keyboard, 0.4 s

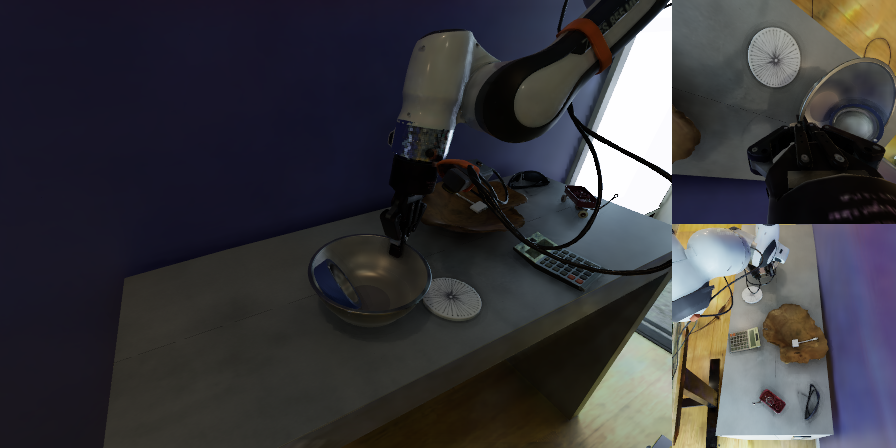R 103 352 478, -14 98 -15, -62 -21 -75, 4. Camera 436, -1 53 85, 100 2 0

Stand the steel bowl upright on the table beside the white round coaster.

> a5 f11 s5 q4 x4
